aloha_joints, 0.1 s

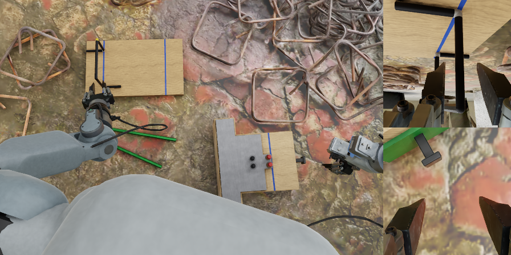R joints -25 24 -50 86 12 -11 -43, 339 -333 100, 2 27 -96, 100 -9 0, 49. L joints 66 -37 27 -93 106 26 55, 346 409 79, 64 41 -65, -53 85 1, 29. Camera 108 20 1174, 18 6 -98, 31 -95 0
[1.157, -0.640, 0.475, -1.628, 1.846, 0.448, 0.967, 0.28, -0.434, 0.414, -0.877, 1.498, 0.205, -0.198, -0.750, 0.48]

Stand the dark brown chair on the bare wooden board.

[1.202, -0.599, 0.485, -1.745, 1.889, 0.474, 1.050, 0.29, -0.502, 0.328, -0.815, 1.511, 0.428, -0.252, -0.633, 0.50]
